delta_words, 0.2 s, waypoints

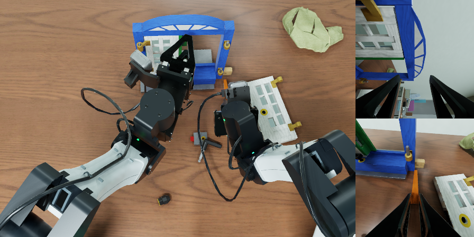R 130 864 357, -8 57 82, 99 -1 11, 14. L 18 651 389, 30 -1 95, 1 -100 -1, 56. Camera 901, 0 94 34, 100 0 0

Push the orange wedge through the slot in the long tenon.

R up 1 away 7 tipaway 1 close 14 L right 0 tipaway 0 close 1
